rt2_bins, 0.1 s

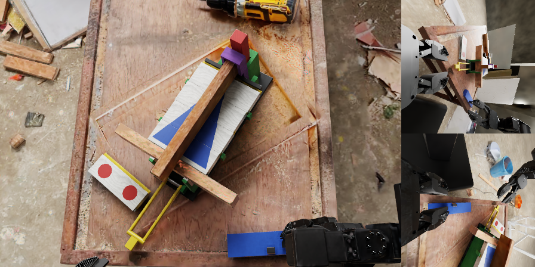R 186 -82 35, 14 55 -82, 97 -25 0, 39. L 260 227 29, 58 -72 -38, -78 -63 0, 36. Camera 141 -52 849, 36 5 -93, -29 -94 -17

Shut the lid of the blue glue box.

0 129 122 140 128 128 128 132 129 126 127 127 129 128 255
